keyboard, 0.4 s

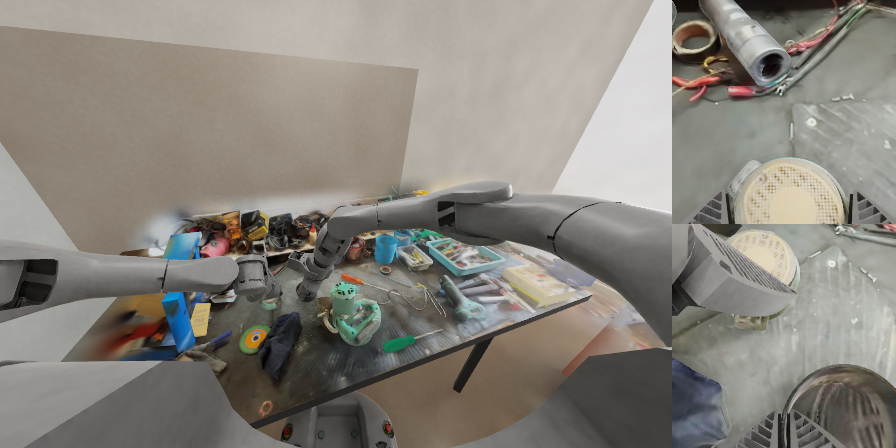R -122 572 522, -35 90 25, 33 -14 94, 4. L -256 590 545, -16 81 56, 96 -1 28, 73. Base. Camera 631, 0 45 89, 100 -1 0

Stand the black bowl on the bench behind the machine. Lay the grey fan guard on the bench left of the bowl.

R> a2 f12 x4 L> a2 f19 s4 x4
